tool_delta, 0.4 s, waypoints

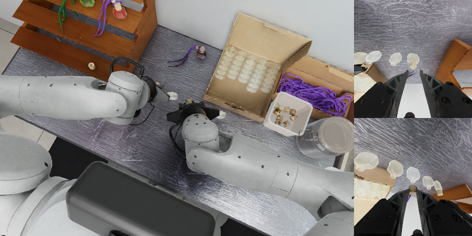R 40 750 229, -6 77 64, -100 0 -10, 17. L -72 739 282, 20 87 45, -91 0 41, 32. Camera 823, 0 97 23, 100 0 0

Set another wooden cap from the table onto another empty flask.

R501500504500500500494 L500500500500501499501
